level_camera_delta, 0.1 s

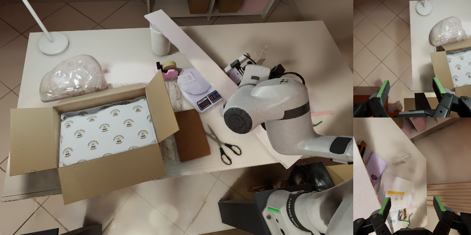R 356 561 404, 54 47 70, 52 -84 16, 91. L -587 397 152, -8 87 48, 99 0 17, 91. Camera 809, 7 92 39, 100 -8 0

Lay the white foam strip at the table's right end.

R423527514518475494500
